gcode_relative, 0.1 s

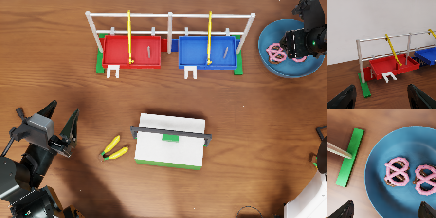R 484 -308 158, 48 19 -85, 26 -96 -7, 61. L 257 255 241, 93 -36 -3, -36 -93 -1, 51. Camera 28 32 901, 33 1 -94, 1 -100 -1

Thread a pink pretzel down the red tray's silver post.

T1 G91 G1 X5.4 Y-9.8 Z-5.5 A-0.5 B1.3 C0.4 S60.4
T2 G91 G1 X0.0 Y0.0 Z0.0 A0.0 B0.0 C0.0 S51.4
